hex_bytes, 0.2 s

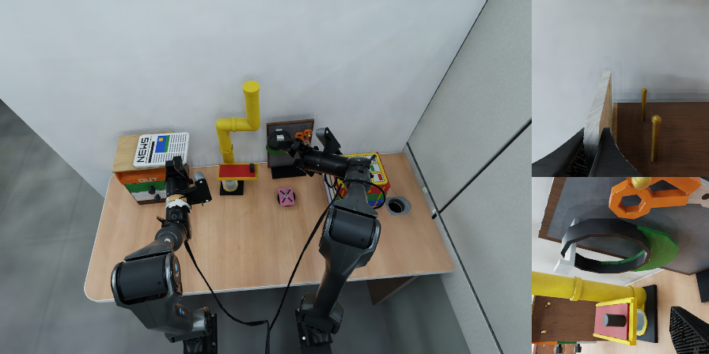R 58 724 563, -73 39 57, 49 87 4, 99. L -267 698 522, -15 1 99, 0 100 -1, 8. Camera 916, -2 83 55, 100 2 0

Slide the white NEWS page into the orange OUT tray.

8008008008008008000087C079C6FF800800800FFF
